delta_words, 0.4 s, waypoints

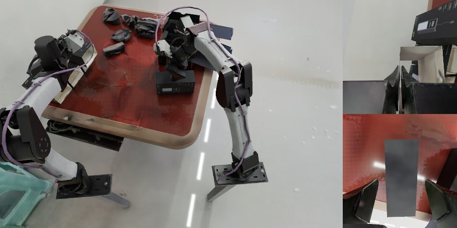R -6 714 614, -62 78 1, -5 -5 100, 87. L -485 586 624, -35 21 91, 53 85 1, 2. Camera 861, -1 88 48, 100 2 0

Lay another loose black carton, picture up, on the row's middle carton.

L left 10 down 33 away 26 tipaway 3 cw 12 tipleft 28 close 2
